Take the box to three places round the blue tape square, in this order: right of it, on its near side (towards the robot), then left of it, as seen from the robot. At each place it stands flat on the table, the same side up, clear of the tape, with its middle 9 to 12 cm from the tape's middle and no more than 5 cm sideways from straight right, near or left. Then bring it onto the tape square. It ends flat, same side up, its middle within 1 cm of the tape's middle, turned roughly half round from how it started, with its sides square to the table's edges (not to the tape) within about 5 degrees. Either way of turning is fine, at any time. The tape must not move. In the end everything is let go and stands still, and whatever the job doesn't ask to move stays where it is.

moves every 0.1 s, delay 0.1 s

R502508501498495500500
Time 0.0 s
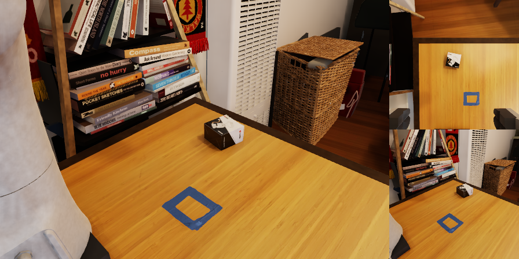C532 R504513377500600498571499430078e422431295

R503515503496490501500
R506527505493483501500
R509538507490478501500
R511546509488475501500
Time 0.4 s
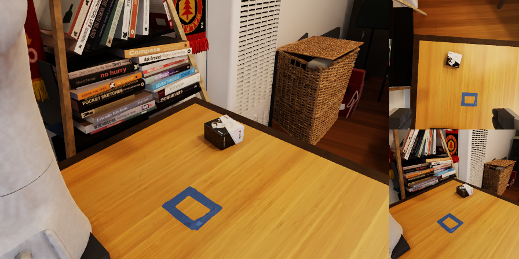C532 R504516378501600495579496439077e424430298

R512551510486474502500
R512551510486473503500
R513550511486473503500
R514547512487473503500
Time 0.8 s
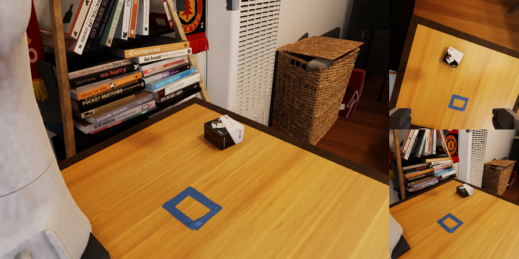C532 R506529380503599483592491462077e434426307

R515545513487473502500
R515544513487473502500
R515544513487473502500
R515545513487473503500
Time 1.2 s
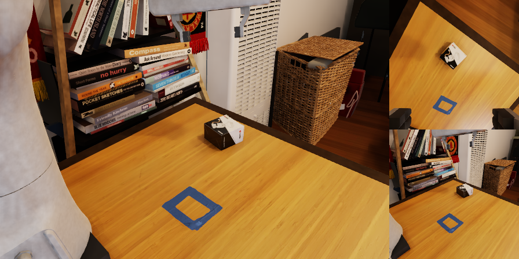C532 R509540382508596473599488488077e444424318

R515546514488473503500
R514546514488473503500
R514547513488473503500
R512547512487474503500
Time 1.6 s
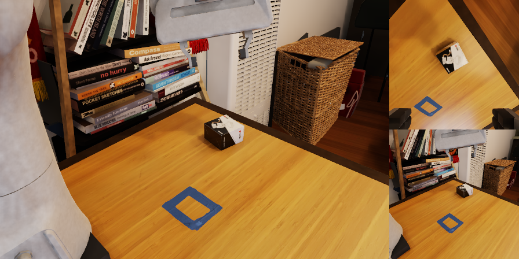C532 R513552385516592465598489516077e454425330

R511546512488475503500
R509536510491481503500
R508532509492483503500
R507528507493485503500
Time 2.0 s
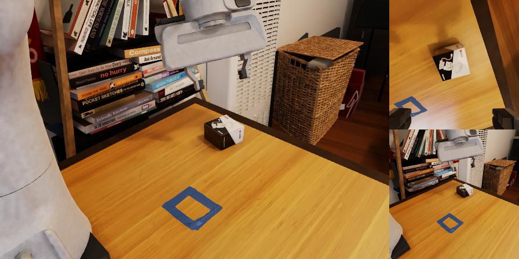C532 R514561387522589460594492534077e461428339

R507525506494485502500
R506523505494487502500
R505521505495489502500
R504519504496490502500
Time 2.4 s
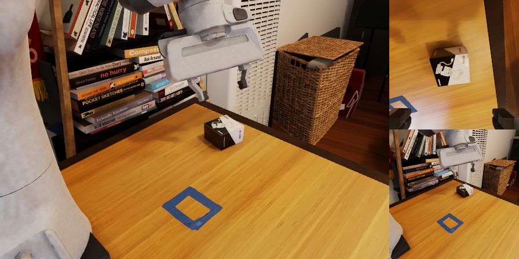C532 R515567388527586457588496547077e466430344

R504518504496491502500
R504518503496491502500
R504518503497492501500
R504516503497493501500
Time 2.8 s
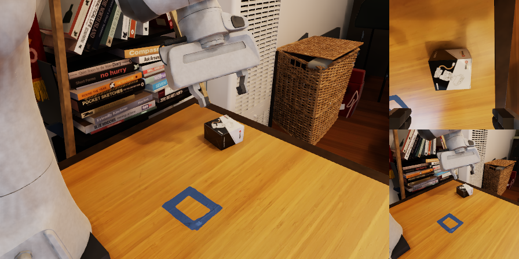C532 R516570388529585457585498553077e468432347

R503513503498495501500
R503510502499497501500
R503508502
R504507502
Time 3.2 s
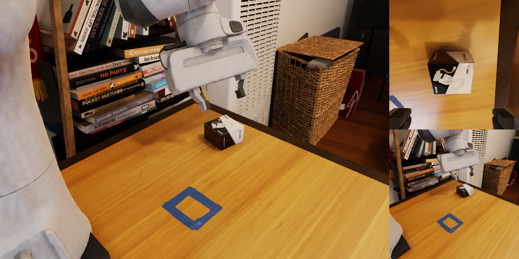C532 R516572388530585456583499555077e469433348

R504507501
R503507501
R503506500
R502504500
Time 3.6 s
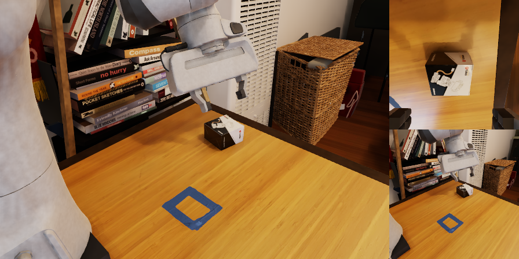C532 R516573389530585457583499556077e470433349

hold
hold
R499498501
R499498500
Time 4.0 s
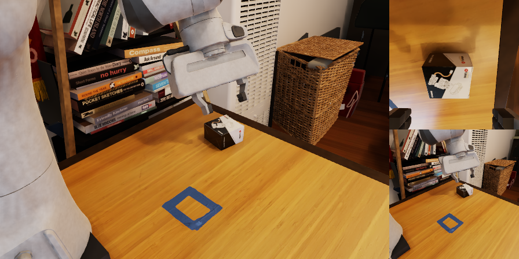C532 R517574389530585457582500557077e471434350

R499498499
R499498499
R500498499
R500498499
R500498499
R500498499
R500506498
R500514497
R500521498
R499527499
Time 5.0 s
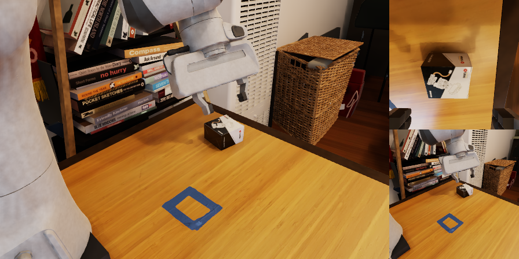C532 R517575389531585457582500558077e471434351

R498529500
R499529501
R500522503
R501520504
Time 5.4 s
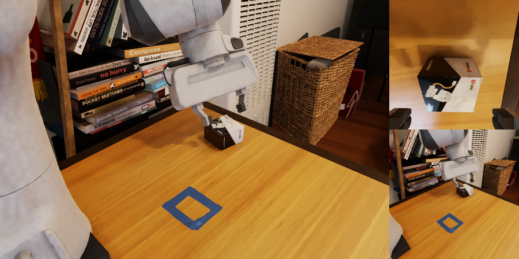C532 R516581387530585457582501558077e474437354

R501518504
R500517504
R500515503
R499515503
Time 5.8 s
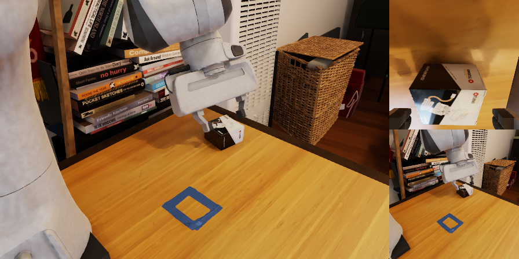C532 R517584388530585457582501558077e476439356

R498515502
R498516501
R498515501
R499513502
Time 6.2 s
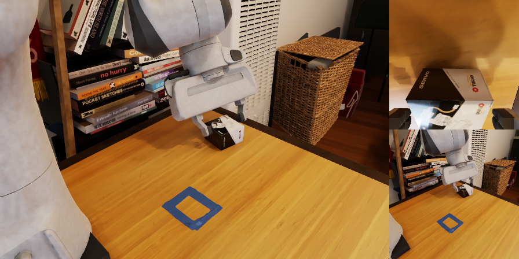C532 R516586387530585457582501558077e477440357

R499510503
R500508503
R500507503
R500507503
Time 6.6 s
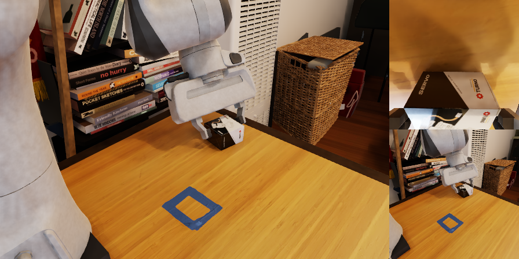C532 R516587387530585457582501558077e478441358

R500507503
R500505502
R500503501
hold
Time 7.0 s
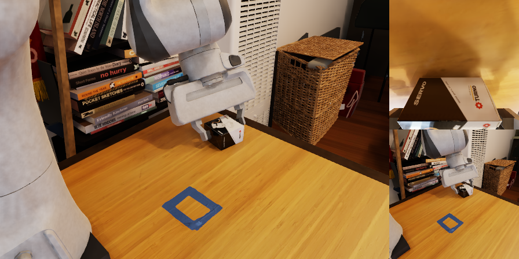C532 R516589388530585456582500557077e478442359

hold
hold
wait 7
R500498500500499500495
R500498500500499500495
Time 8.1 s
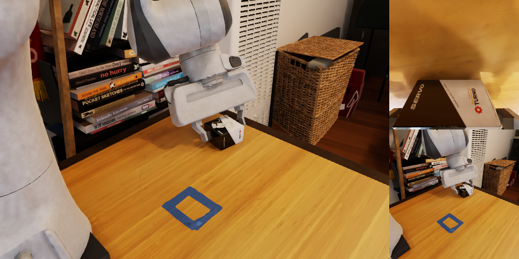C532 R516589388530585457582500557077e478442360

R500498500500499500495
R499498499500500500494
R499498499500500500494
R499499499500500500494
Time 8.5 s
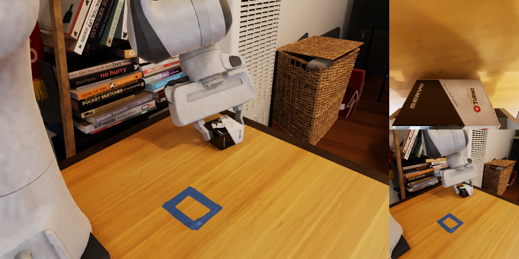C532 R516589388530585457582500557058e478442360

R499499499500500500494
R499500498499500500495
R499500498499500500494
R499500498499500500494
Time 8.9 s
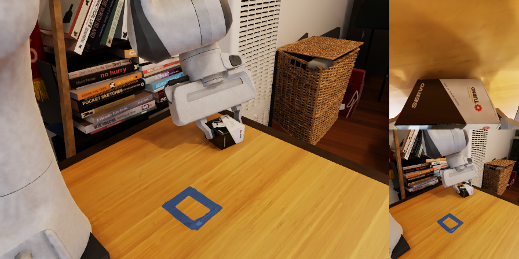C532 R516589388530585457582499557057e478442360

R499500498499500500495
R499500498499500500507
R499490493499502500500
R499480488499504500500
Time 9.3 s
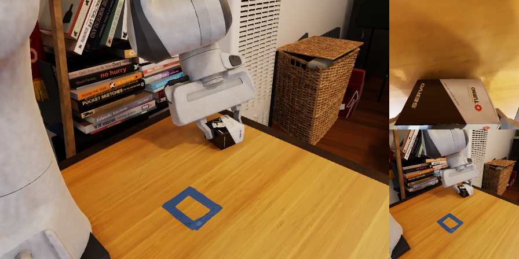C532 R516589388530585457582500557057e478441359

R499478474500510500500
R500479462500516501500
R500483460500517502500
R500489455500519502500
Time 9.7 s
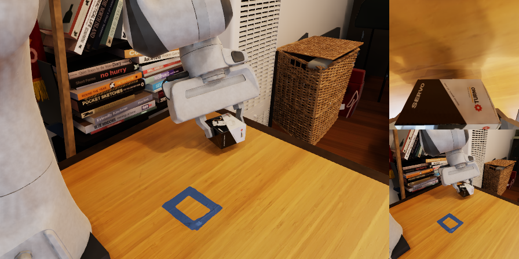C532 R516584380527584453587499549057e476438355

R499493453501521502500
R499496458501519501500
R498497458501520501500
R498498457502522501500
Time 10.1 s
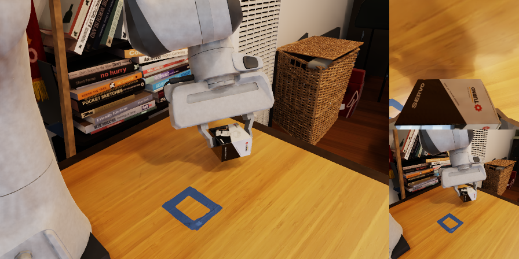C532 R517582366518584448594500533057e476435349

R498498463502520501500
R499499460503521500500
R499499459503522500500
R498499463503520500500
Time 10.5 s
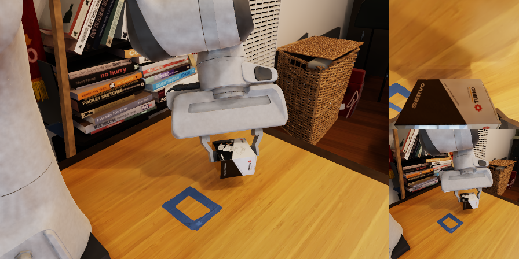C532 R517582355510583446598500518057e477434345

R498499461503521500500
R498499460503522500500
R499500464503520500500
R499501462503521500500
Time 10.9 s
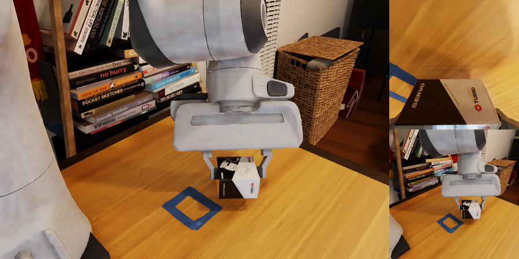C532 R517582341499583445600500497057e478433340

R500502462503521500500
R500502466503519499500
R500504470503518499500
R500505475503516499500
